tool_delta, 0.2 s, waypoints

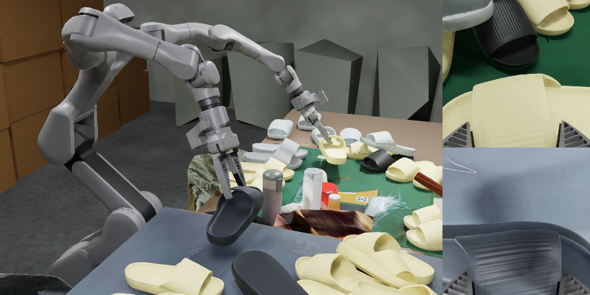R 40 616 1338, 29 89 -35, 50 17 85, 77. L 469 752 2160, 57 81 -17, -12 -12 -99, 79. Camera 879, 0 34 94, 100 0 0

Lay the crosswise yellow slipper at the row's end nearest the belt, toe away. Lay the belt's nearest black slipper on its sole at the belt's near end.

R528497491501501498494 L495527482494500507494
